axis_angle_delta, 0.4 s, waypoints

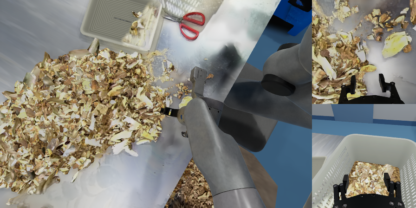R 459 -337 312, 93 25 -29, 26 -97 1, 71. L 259 324 59, 24 5 -97, -94 -24 -25, 48. Camera 298 376 768, 4 -7 -100, -86 -50 1

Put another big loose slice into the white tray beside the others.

left position: 0.3 0.1 -3.7; rotation: 0.25 -0.89 -0.39 5.5; gripper: 4.9
